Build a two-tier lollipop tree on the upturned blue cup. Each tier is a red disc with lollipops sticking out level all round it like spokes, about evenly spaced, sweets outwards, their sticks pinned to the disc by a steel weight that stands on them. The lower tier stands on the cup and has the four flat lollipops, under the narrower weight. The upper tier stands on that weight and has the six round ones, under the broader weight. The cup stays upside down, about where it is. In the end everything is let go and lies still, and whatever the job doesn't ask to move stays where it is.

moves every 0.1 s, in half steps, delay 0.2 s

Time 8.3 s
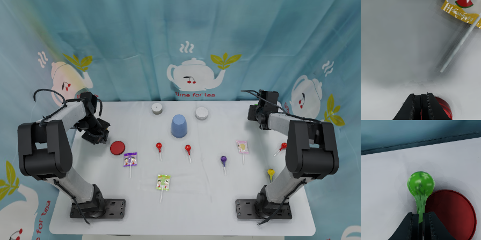C560 R581708380513579560598499481003 L408709345504600494548503588000

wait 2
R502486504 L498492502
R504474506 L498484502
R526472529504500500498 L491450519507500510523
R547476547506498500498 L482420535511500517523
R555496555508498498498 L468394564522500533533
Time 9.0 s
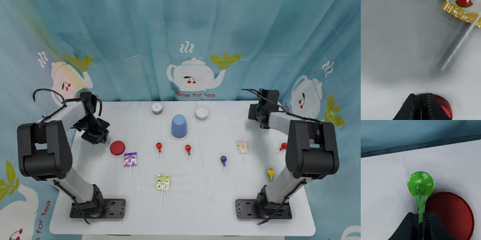C560 R582706382513579561598499481003 L407707345503600494548504588006

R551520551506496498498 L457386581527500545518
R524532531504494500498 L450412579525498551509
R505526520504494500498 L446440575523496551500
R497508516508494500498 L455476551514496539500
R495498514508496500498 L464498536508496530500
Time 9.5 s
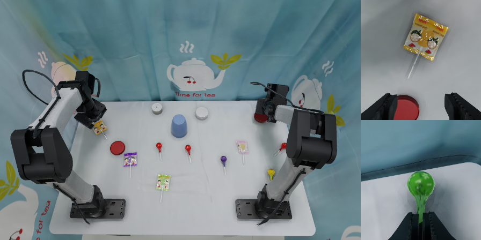C560 R592710389513578561598499480003 L401687361480597514549498587040

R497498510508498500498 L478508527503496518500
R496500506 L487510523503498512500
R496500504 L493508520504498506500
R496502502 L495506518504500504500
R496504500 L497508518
